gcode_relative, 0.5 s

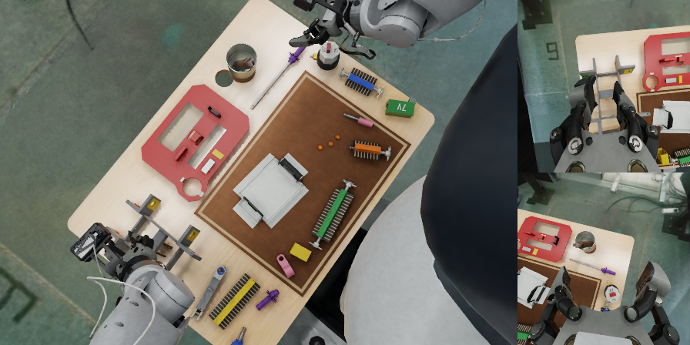R 454 -349 219, 77 20 -60, 27 -96 2, 121. L 457 261 171, 64 -6 -76, -7 -100 1, 28. Camera 224 105 1109, 10 -14 -98, -80 -60 0

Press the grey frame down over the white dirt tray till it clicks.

T2 G91 G1 X-5.1 Y12.7 Z-50.3 A1.1 B9.7 C3.2 S26.5
